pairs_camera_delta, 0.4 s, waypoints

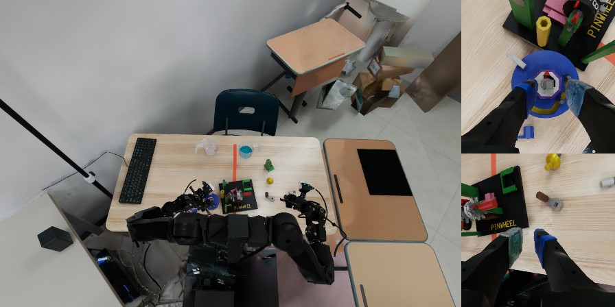R 259 202 1110, -33 -13 94, 91 24 35, 10. L -101 223 1184, 48 8 88, 60 69 -39, 27. Camera 1268, 2 -50 -87

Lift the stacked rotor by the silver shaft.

R: grip=-1 | L: position x=-2 y=+0 z=+1 rotation rx=+0.1 ry=-0.2 rz=+0.2 grip=-27
